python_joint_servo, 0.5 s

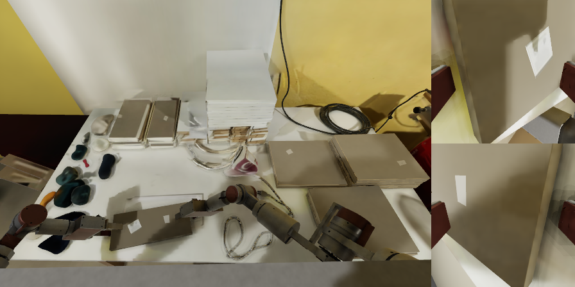R joints 131 -103 -140 -32 66 49 2, 397 138 42, 3 66 -75, 26 -73 -63, 83. L joints -76 -64 93 -92 -66 68 2, 344 440 45, 17 -62 -76, 8 -76 64, 83. Torso joints 368. Base. Head 0 50. Camera 58 3 934, 65 0 -76, -2 -100 -1
right.servo_j([2.285, -1.796, -2.449, -0.552, 1.159, 0.847, 0.033])
right.gripper.move(0.083)
left.servo_j([-1.329, -1.124, 1.618, -1.599, -1.156, 1.181, 0.035])
left.gripper.move(0.083)
torso.move(0.368)
base.move(0.000, 0.000, 0.000)
head.move(-0.001, 0.872)

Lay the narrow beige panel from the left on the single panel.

right.servo_j([2.293, -1.823, -2.449, -0.515, 1.159, 0.833, 0.030])
right.gripper.move(0.084)
left.servo_j([-1.330, -1.137, 1.631, -1.613, -1.127, 1.176, 0.012])
left.gripper.move(0.084)
head.move(0.000, 0.870)
